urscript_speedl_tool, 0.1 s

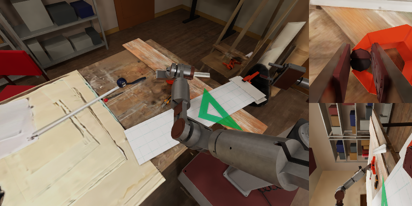R 702 595 716, -84 0 55, 0 100 0, 84. L 89 672 727, 1 77 64, 100 1 -2, 18. Camera 725, 0 79 61, 100 0 0

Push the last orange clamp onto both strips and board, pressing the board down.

speedl(in_tool([0.000, 0.000, 0.000, 0.00, 0.00, 0.00]), a=5) # right
rq_move(0) # right
speedl(in_tool([0.004, 0.057, 0.004, -0.17, 0.01, 0.19]), a=5) # left
rq_move(255) # left
